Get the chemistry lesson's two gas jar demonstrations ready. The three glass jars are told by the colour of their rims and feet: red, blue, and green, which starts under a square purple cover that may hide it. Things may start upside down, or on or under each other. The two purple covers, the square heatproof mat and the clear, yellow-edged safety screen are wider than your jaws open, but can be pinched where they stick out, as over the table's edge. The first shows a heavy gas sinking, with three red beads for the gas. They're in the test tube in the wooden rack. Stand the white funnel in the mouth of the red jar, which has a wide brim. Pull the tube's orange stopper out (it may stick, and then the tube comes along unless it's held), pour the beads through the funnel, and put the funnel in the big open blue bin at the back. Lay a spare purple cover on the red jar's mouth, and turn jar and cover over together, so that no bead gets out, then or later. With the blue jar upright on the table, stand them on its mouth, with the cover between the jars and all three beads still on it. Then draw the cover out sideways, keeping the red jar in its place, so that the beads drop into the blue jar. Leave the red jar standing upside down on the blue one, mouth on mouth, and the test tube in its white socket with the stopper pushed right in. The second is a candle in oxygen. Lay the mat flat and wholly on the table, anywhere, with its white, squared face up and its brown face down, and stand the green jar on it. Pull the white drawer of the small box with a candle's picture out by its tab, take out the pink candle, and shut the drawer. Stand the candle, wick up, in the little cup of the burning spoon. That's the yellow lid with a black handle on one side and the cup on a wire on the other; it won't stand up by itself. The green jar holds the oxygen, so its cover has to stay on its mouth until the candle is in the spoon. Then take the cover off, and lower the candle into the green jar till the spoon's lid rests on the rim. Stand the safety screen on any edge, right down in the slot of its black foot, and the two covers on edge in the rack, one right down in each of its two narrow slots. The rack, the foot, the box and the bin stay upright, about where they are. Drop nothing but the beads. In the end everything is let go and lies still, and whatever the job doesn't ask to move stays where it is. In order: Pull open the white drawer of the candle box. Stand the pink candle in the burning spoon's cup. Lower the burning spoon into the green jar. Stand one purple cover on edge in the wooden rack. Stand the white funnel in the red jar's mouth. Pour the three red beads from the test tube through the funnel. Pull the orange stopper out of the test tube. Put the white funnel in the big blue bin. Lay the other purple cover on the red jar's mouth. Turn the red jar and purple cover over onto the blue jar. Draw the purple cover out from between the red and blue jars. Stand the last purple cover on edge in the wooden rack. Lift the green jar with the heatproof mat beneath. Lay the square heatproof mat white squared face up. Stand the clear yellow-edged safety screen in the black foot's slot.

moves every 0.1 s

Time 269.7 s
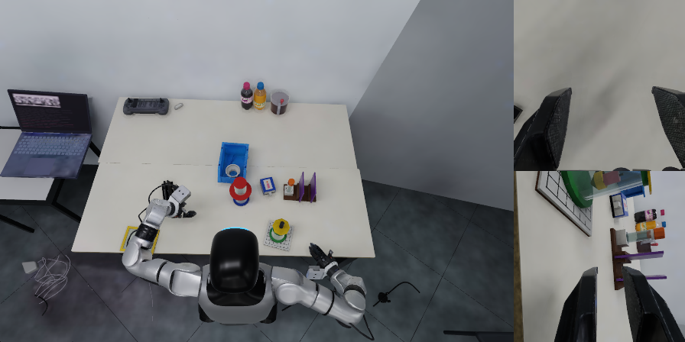C562 R557769313447529580506407537019e570720256 L440767347543584533575487435060e414725291

L450491506497483506500
L450491506498483507500
L448494504498482508500
L448497500496482508500
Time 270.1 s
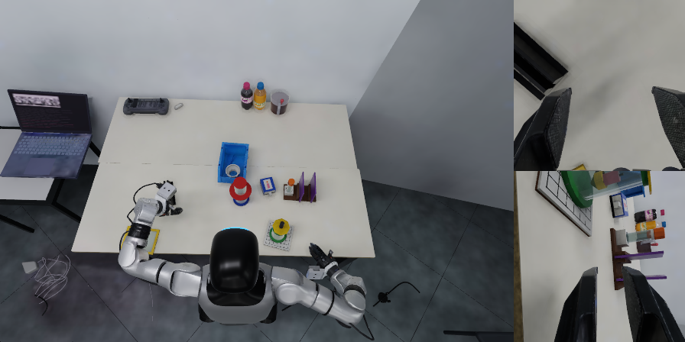C562 R557769313447529580506407537019e570720256 L426765348532588536585490449060e412721291

L450499498496483507500
L451504493496483506500
L451508488496483506500
L452509486496483506500
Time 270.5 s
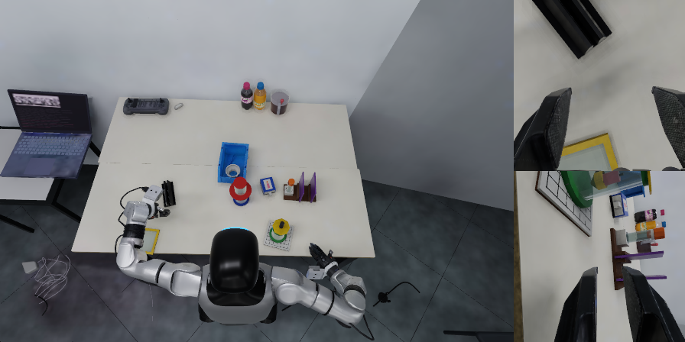C562 R557769313447529580506407537019e570720256 L413768345521591535593492464060e412720290

L456509486497483506500
L460509486498485506500
L466507487498487505500
L472504490499490504500
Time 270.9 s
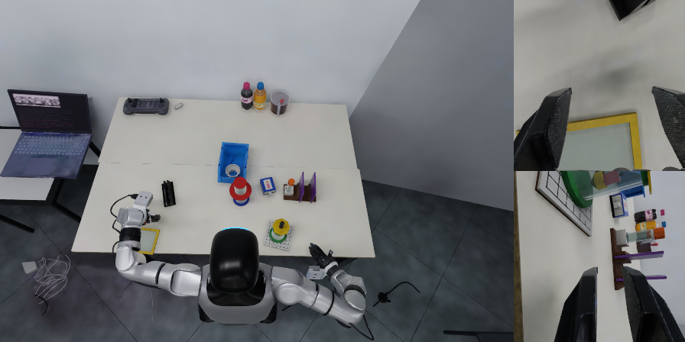C562 R557769313447529580506407537019e570720256 L403773341512594533597496477060e411721288

L477502492499492503500
L480502493499493503500
L481501494500493503500
L483502493499494503500
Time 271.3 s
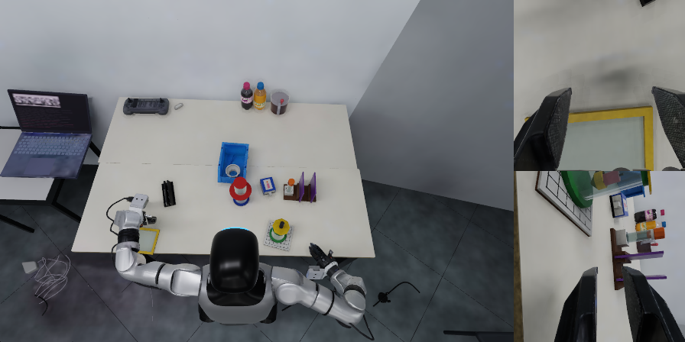C562 R557769313447529580506407537019e570720256 L399775339508594533598497482060e411721287

L484501493499494502500
L485500494499494502500
L484501494499494502500
L485501494499495502500
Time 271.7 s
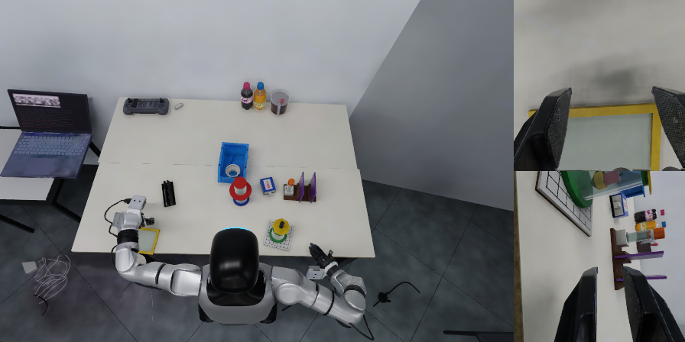C562 R557769313447529580506407537019e570720256 L397776338507594532599498486060e411722287

L487500495499496502500
L489499495500497502500
L490499495499497502500
L492497497500497502500
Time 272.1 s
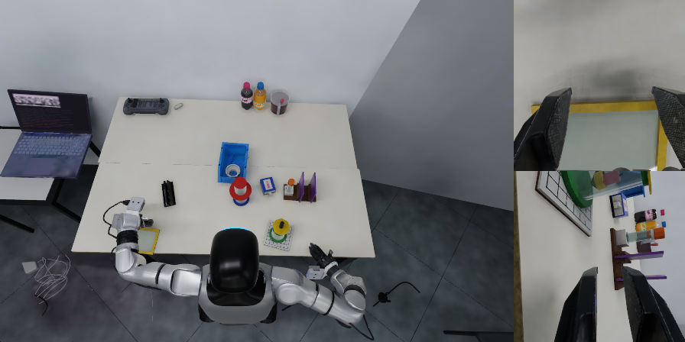C562 R557769313447529580506407537019e570720256 L396777337506595532599498487060e411722287

L492496499500497501500
L493496498500497501500
L493497498
L495498498
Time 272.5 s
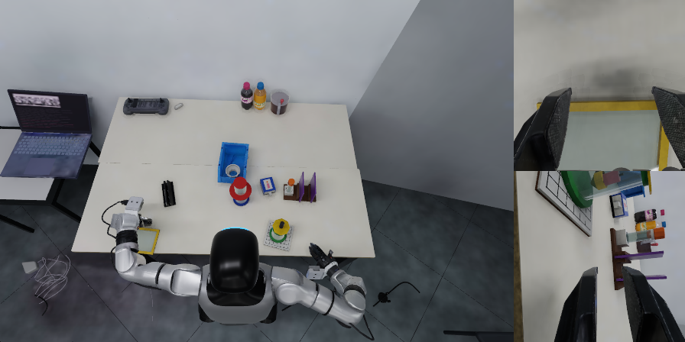C562 R557769313447529580506407537019e570720256 L394776337505595532599499488060e411722287

L497498499
L498499499
hold
hold
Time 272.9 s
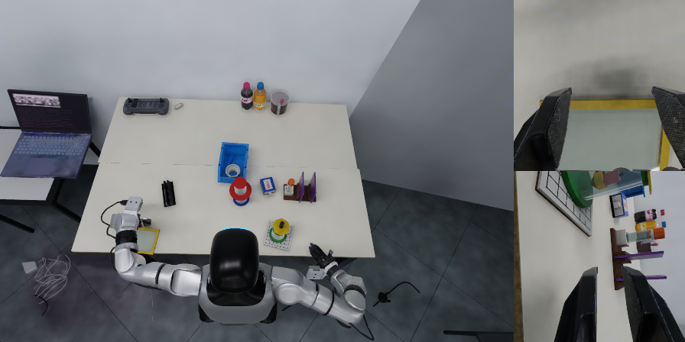C562 R557769313447529580506407537019e570720256 L394776337504595532599499489060e411722287

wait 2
L499510500
L498520500
L498524500
L499522499
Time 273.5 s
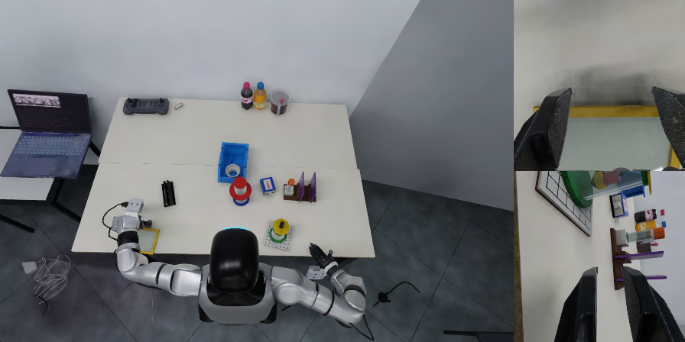C562 R557769313447529580506407537019e570720256 L393781337505594533599499490060e412724287

L498514496
L500510494
L500505490
L501502490
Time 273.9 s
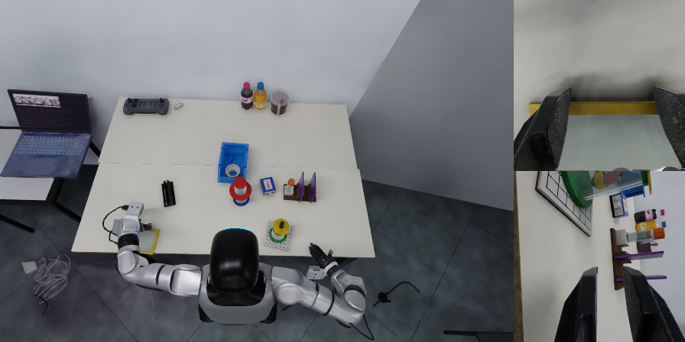C562 R557769313447529580506407537019e570720256 L392784334503595532599500489060e412725286

L502502492
L502502493
L502502492
L501502490
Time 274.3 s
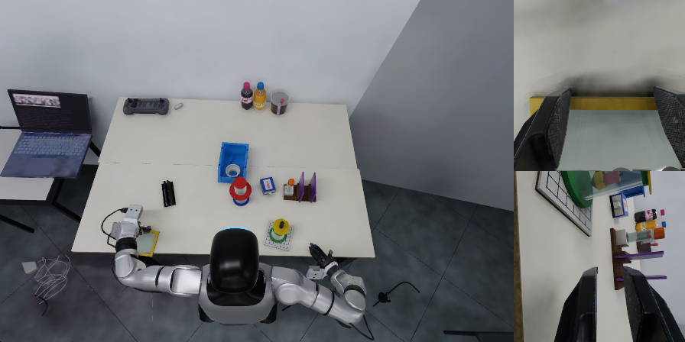C562 R557769313447529580506407537019e570720256 L392784332503594533599500489060e411725282

L501503490
L501503490
L501503489
L502504491
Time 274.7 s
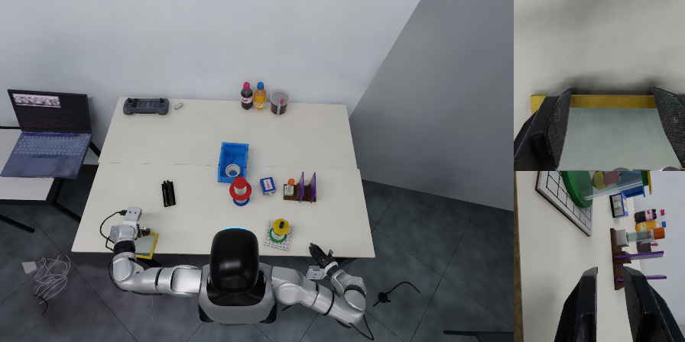C562 R557769313447529580506407537019e570720256 L392783329503594534599500489060e410724280

L502504494
L502504496
L502504496
L502504496
L502504496
L502504496
L502503496
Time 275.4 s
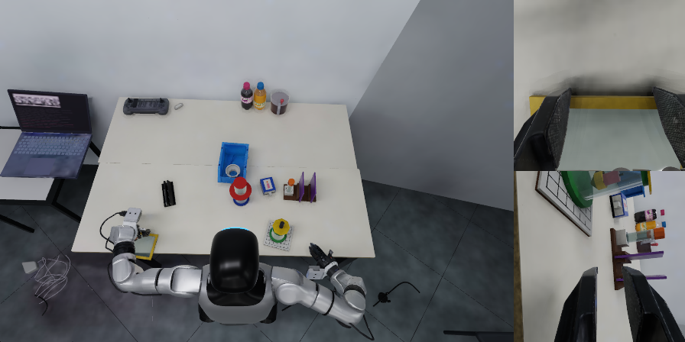C562 R557769313447529580506407537019e570720256 L392783329503594533599500489060e410724279

L502503497
L501502498
hold
hold
L501496503
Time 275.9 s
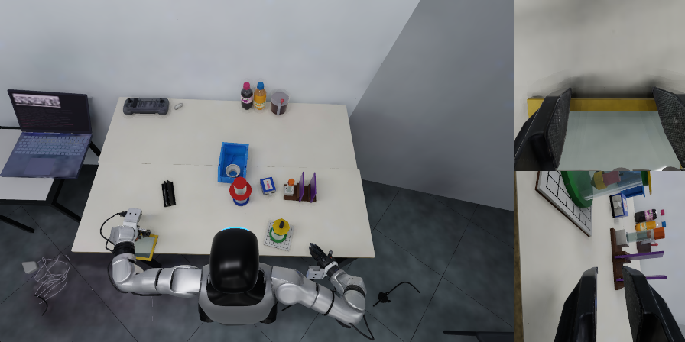C562 R557769313447529580506407537019e570720256 L392784328504594533599500489060e410724279

L501491507
L501482504502502502468
L500474502505503505468
L502472500512507509480
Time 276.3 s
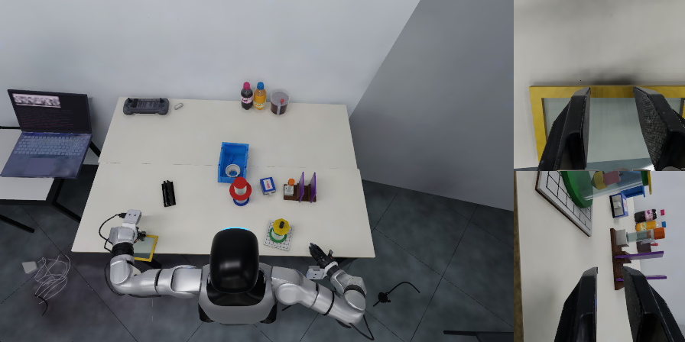C562 R557769313447529580506407537019e570720256 L392781325501595530599502489030e410721276

L508477502518509511500
L509476505523512513500
L509471512527513515500
L508471511527513516500
